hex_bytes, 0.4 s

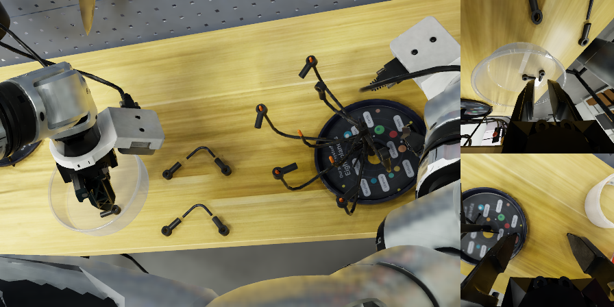R 2 681 351, -18 87 45, 89 -6 46, 82. L -391 664 301, -20 95 -25, 38 -16 -91, 20. Camera 697, -30 85 43, 94 33 0

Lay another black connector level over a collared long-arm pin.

80080080080080080000081981B8237FA7F37FBBF2
